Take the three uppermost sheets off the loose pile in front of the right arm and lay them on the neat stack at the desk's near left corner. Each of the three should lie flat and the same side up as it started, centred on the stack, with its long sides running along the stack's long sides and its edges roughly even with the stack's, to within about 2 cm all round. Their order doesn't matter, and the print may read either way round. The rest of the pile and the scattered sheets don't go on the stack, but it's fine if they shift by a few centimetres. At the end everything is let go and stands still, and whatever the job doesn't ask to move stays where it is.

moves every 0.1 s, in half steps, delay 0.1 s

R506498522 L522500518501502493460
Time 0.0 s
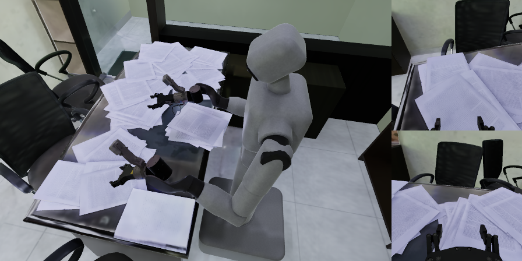C548 R439714496403525508507496600071e580711477 L417718382422558525533503594071e537709341

R511498544 L543500533501506487460
R517498566 L555498547504508484460
R519500570 L557500548502508483478
R521500574 L556500545500508483489
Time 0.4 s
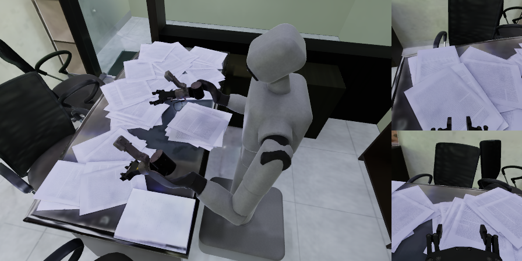C548 R442713506403525507507497600071e582711481 L427719390431565531537495593020e537708339

R519500573 L558500541497508483500
R519500573 L562500545498508482500e472476457
R519500573 L556500545498508484500
R521498574 L552498544500508486500
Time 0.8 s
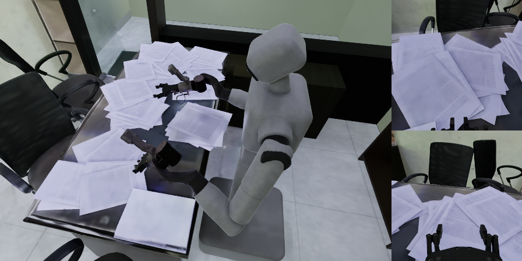C548 R445712520403525507507496600071e583709488 L439719398441574533540491591017e532704331

R521498574 L555500549502508483500e483494503
R519498573 L554500551501508484500e482494508
R519498573 L551500548501508484500
R516496567 L552500552504508484500
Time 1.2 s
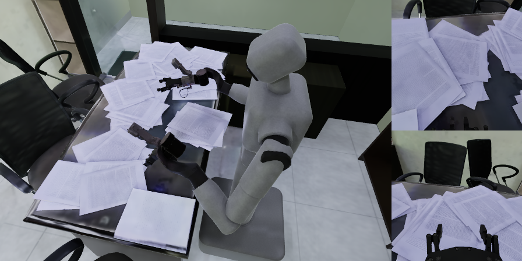C548 R449712533403525507507496600071e584706494 L450720408453580537543484589017e528702331

R516496562 L552500552504508484500e464474483
R510496537 L552502552502508483500e442452459
R503498517 L546506541498508487500
L545508545500508486500
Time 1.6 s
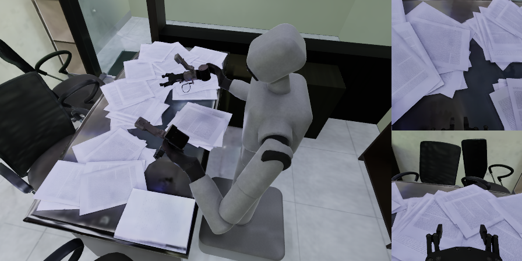C548 R451712541403525508507496600071e584705497 L461721419465584541545476586017e521697330

L548510551500508483500e450460494
L542510548498506484500e452462504
L542512548500506486500
L541514555501508484500
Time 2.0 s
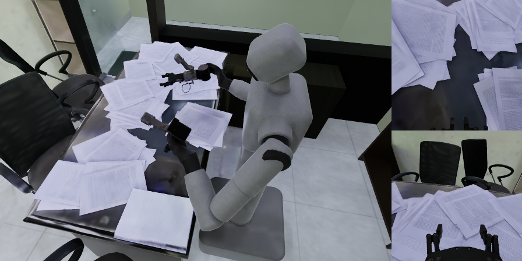C548 R451712541403525508507496600071e584705497 L470723428477587543546471584017e513692331

L543516560502508483500e468484531
L534520560501504490500e471484531
L530522559
L533524561
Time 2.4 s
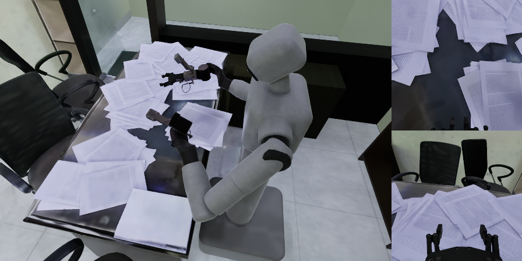C548 R451712541403525508507496600071e584705497 L479727441486588545546466582017e508690338

L534526563e483494542
L536530561e478486537
L528526554
L521516536
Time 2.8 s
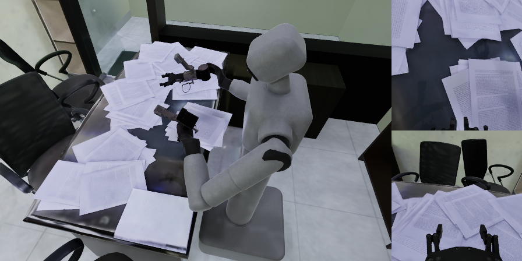C548 R451712541403525508507496600071e584705497 L485732453486588545546466582017e506690346

L518514531e484486520
L515518531e481480518
L515516528
L512514522
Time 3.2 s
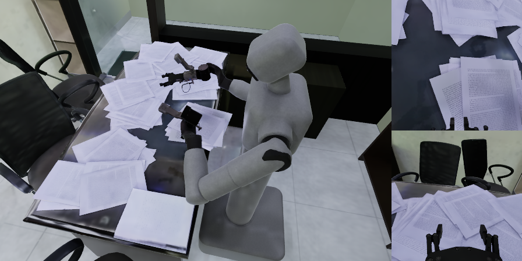C548 R451712541403525508507496600071e584705497 L488735459486588545546466582017e504688351

L508508515
L507508513e483480506
L506508511e479474505
L500508508
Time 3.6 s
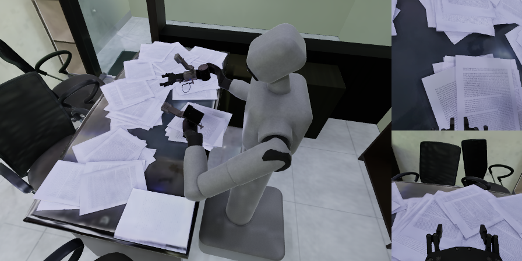C548 R451712541403525508507496600071e584705497 L490737462486588545546465582017e503687353

L503508508
L507508513
L507508513e488484510
L504506507e487484505
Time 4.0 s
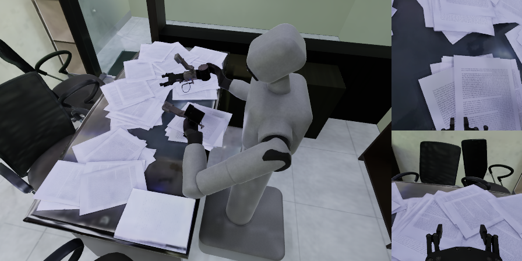C548 R451712541403525508507496600071e584705497 L492738464487588545546465582017e501685355

hold
hold
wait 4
L500506503
L502512504
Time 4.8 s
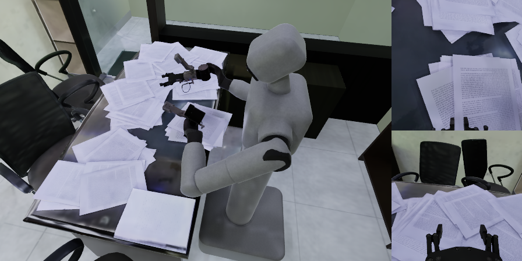C548 R451712541403525508507496600071e584705497 L491739464486588545546466582017e500684355

L501510501
L501512501
L500514503e489486503
L501510501e487482502
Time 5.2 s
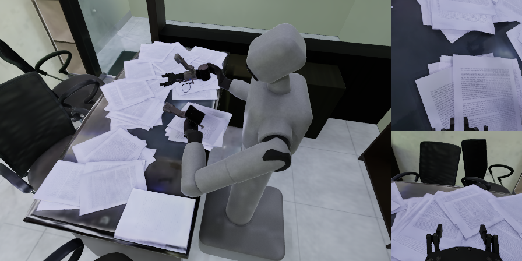C548 R451712541403525508507496600071e584705497 L492741465487588545546465582017e500684356

L496508502
L497512503
L500510503
L501510501
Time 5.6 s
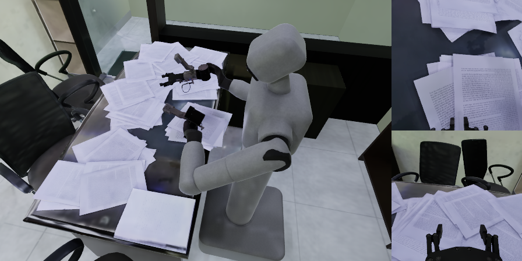C548 R451712541403525508507496600071e584705497 L491743466486588545546466582017e499682357

L502514504
L501512501e494492503
L503510503e494490503
L499510501
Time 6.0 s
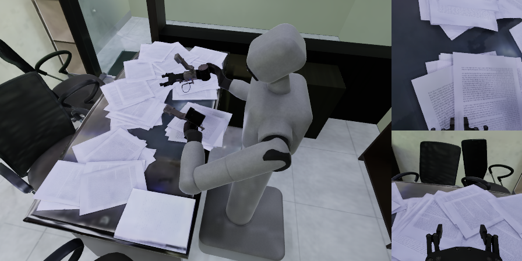C548 R451712541403525508507496600071e584705497 L491745466486588545546466582017e499682357

L499510501
L501508501
L503510503
L504512504
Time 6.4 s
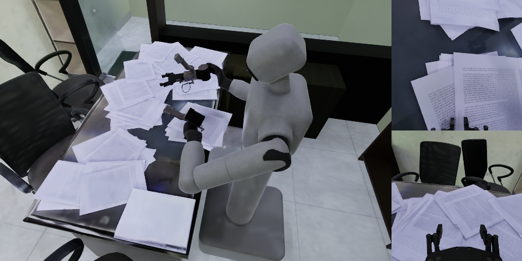C548 R451712541403525508507496600071e584705497 L491746467486588545546466582017e499682358

L503512503
L503512503
L503512503
L503512503
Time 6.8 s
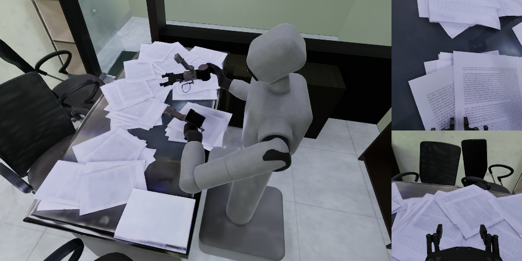C548 R451712541403525508507496600071e584705497 L492748467486588545546466582017e499682358

L503510503
L500500500
L500500500
hold
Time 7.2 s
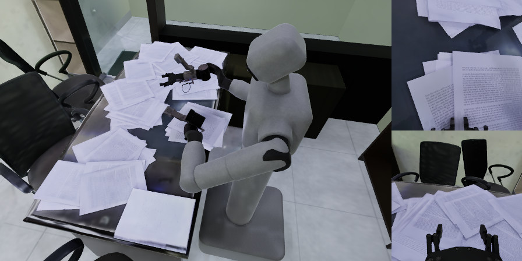C548 R451712541403525508507496600071e584705497 L492749468486588545546466582017e500683359

hold
L500498500500500500483
L500496497500500500483
L500496497500500500492
L499496499500500500492
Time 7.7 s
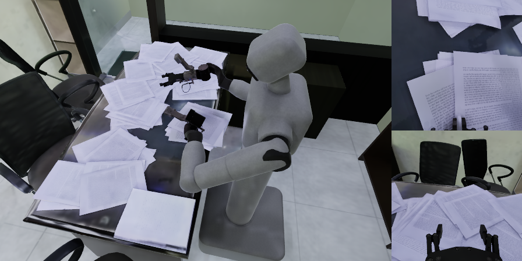C548 R451712541403525508507496600071e584705497 L492749468486588545546466582008e500682359

L497488497500500500492
L494480495
L490470488
L487466479
